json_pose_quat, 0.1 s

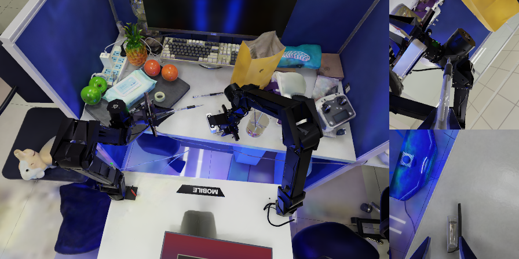R 287 -74 30, -15 30 -94, 93 35 -3, 23. L 274 135 177, 33 -94 -1, 62 21 76, 8. Camera -176 14 894, 47 3 -88, 9 -100 1
{"right": {"position": [0.287, -0.074, 0.030], "rotation": [0.150, -0.562, -0.809, -0.084], "gripper": 0.023}, "left": {"position": [0.274, 0.135, 0.177], "rotation": [0.693, 0.614, 0.355, -0.130], "gripper": 0.008}}

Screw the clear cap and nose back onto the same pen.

{"right": {"position": [0.289, -0.065, 0.013], "rotation": [0.145, -0.563, -0.809, -0.092], "gripper": 0.024}, "left": {"gripper": 0.000}}
